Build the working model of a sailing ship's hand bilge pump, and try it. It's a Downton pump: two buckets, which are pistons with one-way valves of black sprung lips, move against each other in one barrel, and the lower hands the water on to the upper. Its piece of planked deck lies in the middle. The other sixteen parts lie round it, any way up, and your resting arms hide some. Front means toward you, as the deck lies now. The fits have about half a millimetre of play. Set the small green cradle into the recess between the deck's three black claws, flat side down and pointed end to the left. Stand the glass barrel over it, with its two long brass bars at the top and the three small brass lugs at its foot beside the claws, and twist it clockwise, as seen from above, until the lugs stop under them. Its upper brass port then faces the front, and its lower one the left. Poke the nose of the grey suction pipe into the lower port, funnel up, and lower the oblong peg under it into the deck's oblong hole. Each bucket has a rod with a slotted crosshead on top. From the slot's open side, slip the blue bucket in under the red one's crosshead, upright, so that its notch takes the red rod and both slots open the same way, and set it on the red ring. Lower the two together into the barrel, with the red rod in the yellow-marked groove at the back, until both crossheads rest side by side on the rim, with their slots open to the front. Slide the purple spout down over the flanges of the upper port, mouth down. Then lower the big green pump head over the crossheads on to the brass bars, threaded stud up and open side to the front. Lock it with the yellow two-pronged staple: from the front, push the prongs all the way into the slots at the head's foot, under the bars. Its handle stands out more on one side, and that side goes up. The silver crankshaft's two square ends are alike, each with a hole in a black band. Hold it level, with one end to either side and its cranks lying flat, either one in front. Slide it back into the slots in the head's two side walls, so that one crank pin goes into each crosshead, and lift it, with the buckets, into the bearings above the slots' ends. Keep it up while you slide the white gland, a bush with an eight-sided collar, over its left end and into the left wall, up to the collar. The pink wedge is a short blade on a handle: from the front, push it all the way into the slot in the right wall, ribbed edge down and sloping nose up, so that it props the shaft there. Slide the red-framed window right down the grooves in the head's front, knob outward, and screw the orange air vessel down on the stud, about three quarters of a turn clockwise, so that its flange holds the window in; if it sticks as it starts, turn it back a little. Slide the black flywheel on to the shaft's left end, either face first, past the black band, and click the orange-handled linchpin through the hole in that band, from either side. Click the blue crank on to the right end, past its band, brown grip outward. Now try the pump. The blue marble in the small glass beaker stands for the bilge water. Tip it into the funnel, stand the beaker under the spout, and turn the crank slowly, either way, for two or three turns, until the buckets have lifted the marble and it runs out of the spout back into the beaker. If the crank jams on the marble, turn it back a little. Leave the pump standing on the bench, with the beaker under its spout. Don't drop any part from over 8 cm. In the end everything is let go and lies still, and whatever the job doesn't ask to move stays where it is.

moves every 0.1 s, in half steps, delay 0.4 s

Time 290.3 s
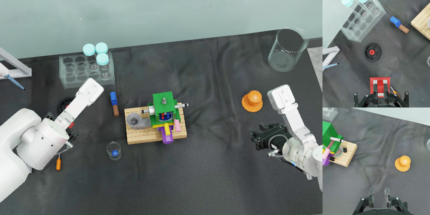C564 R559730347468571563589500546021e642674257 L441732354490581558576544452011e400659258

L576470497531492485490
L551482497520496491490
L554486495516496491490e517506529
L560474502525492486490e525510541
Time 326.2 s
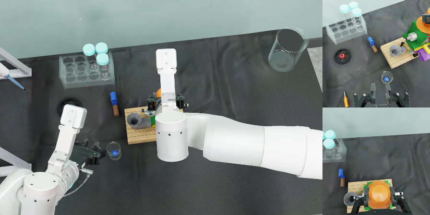C564 R502723368495570572600500507043e583673306 L458731339520571568596500472019e399693232

R501506496
R498504498500484500500
R498502500500468500500
R508498503500464498500
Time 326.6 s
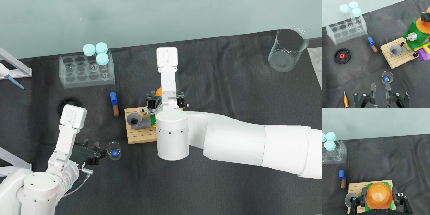C564 R502723368495570572600500507050e584672306 L458731339520571568596500472019e399693232

R509494506500464498500e554466491
R507494505502464500500e550468490
R509492508502464500500
R509496506500466500500
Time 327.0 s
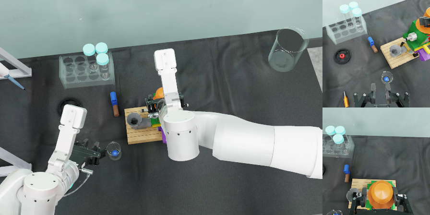C564 R501724367482570569597499526050e590671305 L458731339520571568596500472019e399693232

R509496506500466500500
R507496505502464500500
R507496507502464500500
R509498508500466498500
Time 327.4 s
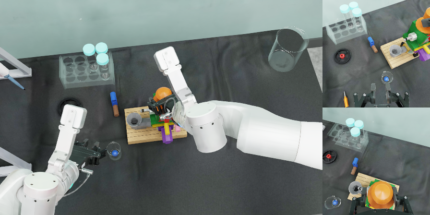C564 R501724367464570561586500551050e599667303 L458731339520571568596500472019e399693232

R507496505500466498500
R507496505500464500500
R507496507500464500500
R509496510500466500500
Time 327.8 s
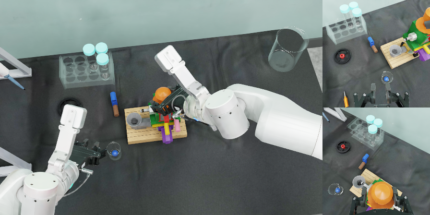C564 R500724367448570549569500573050e605664301 L458731339520571568596500472019e399693232

R505496507502466500500e491494505
R503496507502464498500e485496508
R501498504500464500500
R501498506500464500500
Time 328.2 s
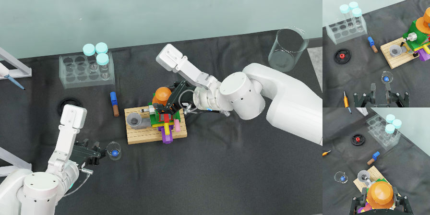C564 R501724366437570533546500589050e605661300 L458731339520571568596500472019e399693232

R501496508502464498500
R499496508502464498500
R499498506500464500500
R501498506500464500500
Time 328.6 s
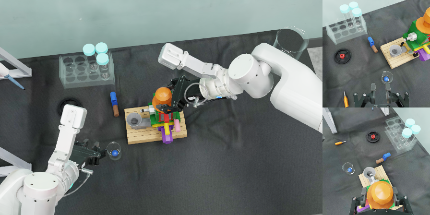C564 R501724366430570514520500598050e601660302 L458731339520571568596500472019e399693232

R501502506500466498500
R499504504500482498500
R497504504
hold
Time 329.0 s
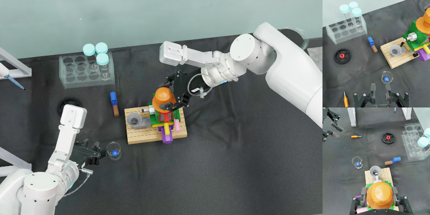C564 R501723366429570495493500600050e593659305 L458731339520571568596500472019e399693232

hold
hold
R500502500500498500495
R498502500500498500495
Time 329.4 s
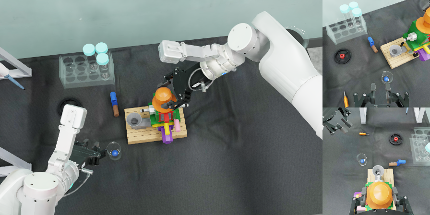C564 R501724367430571489485500599050e586661306 L458731339520571568596500472019e399693232

R498502500500500500495
R500500500500500500495
R502500500500516500495
R502500502502532500495
R503494496502536502495
R503490496500536502495
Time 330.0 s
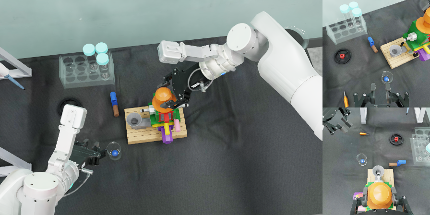C564 R501724367430571489484500599044e588661306 L458731339520571568596500472019e399693232

R501492496500536502495
R500492498502536502495
R498492498502536502508
R498492498500536502500
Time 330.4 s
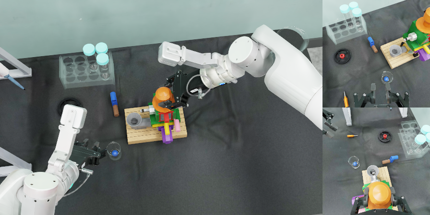C564 R501725367430571508511500599041e597660304 L458731339520571568596500472019e399693232

R496492497500536502500
R496492497502536502500
R496492497502536502500
R496492497502536502500e503538496
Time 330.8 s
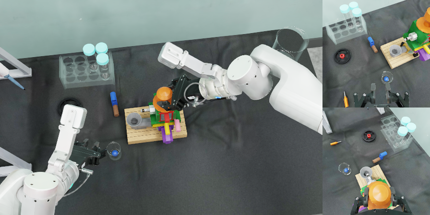C564 R502725368435571527537499593041e604661301 L458731339520571568596500472019e399693232

R494492499502536502500e496540499
R494492499499536504500
R492492501501536504500
R494492501502536502500
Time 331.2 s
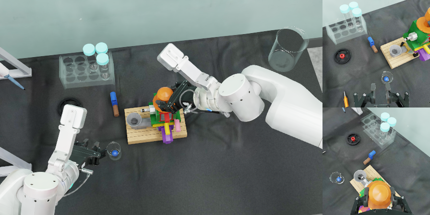C564 R502725368445571544561498579041e606666300 L458731339520571568596500472019e399693232

R494492501502536502500
R494492501502536502500
R494492501502538502500
R493492503502538502500
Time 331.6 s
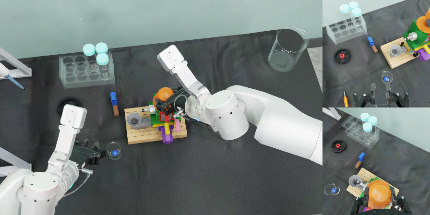C564 R502725368459571557580499560041e603672301 L458731339520571568596500472019e399693232

R493492503502536502500
R493492503502538502500
R493494503502538500500
R493494503502536500500
